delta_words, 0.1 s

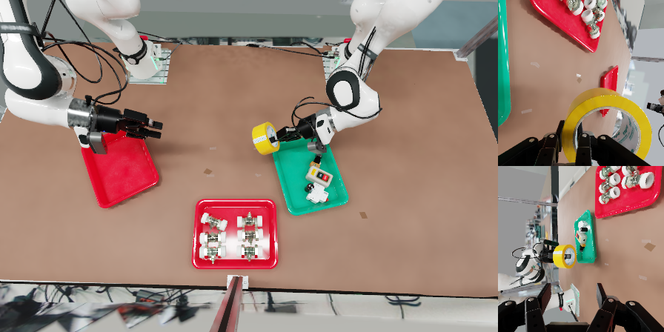R -285 624 329, 91 41 -3, -41 91 1, 67. L 95 749 355, -82 57 -8, -54 -81 -23, 21. Camera 936, 0 95 32, 100 0 0

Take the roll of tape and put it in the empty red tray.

R right 46 down 12 away 1 tipnear 1 tipright 11 L left 34 up 4 near 23 tipnear 4 cw 2 tipleft 13 close 21
